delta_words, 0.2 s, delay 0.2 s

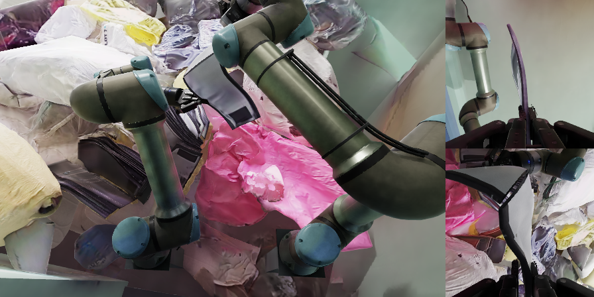R 14 498 705, -29 82 49, -72 -53 46, 15. L -75 727 611, 90 -28 -35, 35 -6 94, 6. Camera 1144, -1 88 48, 100 1 0

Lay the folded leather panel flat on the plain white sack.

R left 8 down 8 near 6 tipnear 8 cw 4 tipright 3 close 1 L right 14 up 1 away 29 tipaway 11 ccw 21 tipright 7 close 6
